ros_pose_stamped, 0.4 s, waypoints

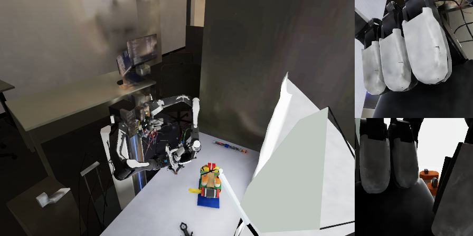R 376 -51 365, 60 -41 69, -62 -78 7, 35, tips 32 104 76, 35 44 80, 22 77 10, 38 76 -3, 52 74 -17. L 275 -15 98, 27 -52 -81, -74 -65 18, 4, tips 33 -83 70, 34 -52 72, 21 -71 12, 35 -70 -1, 51 -70 -13. Camera 782 -809 1092, -45 72 -53, 85 53 0
right_pose: {position: {x: 0.3759, y: -0.0505, z: 0.3653}, orientation: {x: 0.381, y: -0.096, z: 0.864, w: 0.314}}
right_gripper: {position: 0.0348}
right_thumb: {thumb_x: 0.0323, thumb_y: 0.1043, thumb_z: 0.0759}
right_index: {index_x: 0.0353, index_y: 0.0438, index_z: 0.0803}
right_middle: {middle_x: 0.0223, middle_y: 0.0773, middle_z: 0.0097}
right_ring: {ring_x: 0.0382, ring_y: 0.0757, ring_z: -0.0031}
right_little: {little_x: 0.0518, little_y: 0.0741, little_z: -0.0174}
left_pose: {position: {x: 0.2755, y: -0.0146, z: 0.0976}, orientation: {x: 0.878, y: -0.366, z: 0.235, w: 0.198}}
left_gripper: {position: 0.0035}
left_thumb: {thumb_x: 0.0335, thumb_y: -0.0830, thumb_z: 0.0702}
left_index: {index_x: 0.0335, index_y: -0.0522, index_z: 0.0718}
left_middle: {middle_x: 0.0212, middle_y: -0.0709, middle_z: 0.0117}
left_ring: {ring_x: 0.0355, ring_y: -0.0699, ring_z: -0.0007}
left_little: {little_x: 0.0511, little_y: -0.0696, little_z: -0.0126}

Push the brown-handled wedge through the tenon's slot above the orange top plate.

right_pose: {position: {x: 0.3456, y: -0.0308, z: 0.3473}, orientation: {x: 0.170, y: 0.023, z: 0.916, w: 0.363}}
right_gripper: {position: 0.0317}
right_thumb: {thumb_x: 0.0322, thumb_y: 0.1049, thumb_z: 0.0760}
right_index: {index_x: 0.0353, index_y: 0.0433, index_z: 0.0804}
right_middle: {middle_x: 0.0223, middle_y: 0.0773, middle_z: 0.0098}
right_ring: {ring_x: 0.0383, ring_y: 0.0757, ring_z: -0.0031}
left_pose: {position: {x: 0.2754, y: -0.0147, z: 0.0977}, orientation: {x: 0.878, y: -0.366, z: 0.235, w: 0.199}}
left_gripper: {position: 0.0000}
left_thumb: {thumb_x: 0.0335, thumb_y: -0.0834, thumb_z: 0.0703}
left_index: {index_x: 0.0335, index_y: -0.0520, index_z: 0.0718}
left_ring: {ring_x: 0.0355, ring_y: -0.0699, ring_z: -0.0006}
